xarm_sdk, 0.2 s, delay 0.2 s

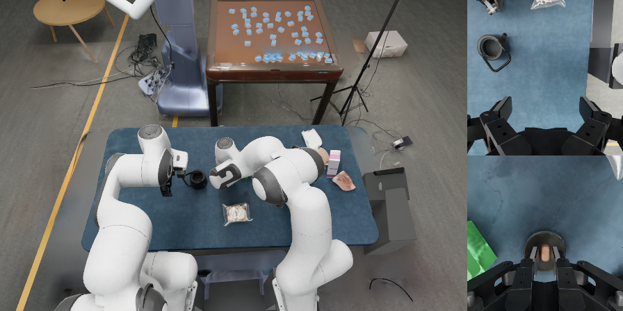R 485 31 25, 0 0 -100, -54 84 0, 18. L 324 244 311, -2 1 -100, -100 2 2, 85. Camera -159 11 1263, 54 -1 -84, -2 -100 0
right.set_servo_cartesian([485.4, 30.9, 24.9, 180.0, -0.1, -147.5])
right.set_gripper_position(180)
left.set_servo_cartesian([324.0, 244.4, 310.9, 178.8, 0.6, -91.1])
left.set_gripper_position(849)

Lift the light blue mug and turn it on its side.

right.set_servo_cartesian([485.1, 31.3, 26.8, 179.8, -0.4, -147.5])
right.set_gripper_position(181)
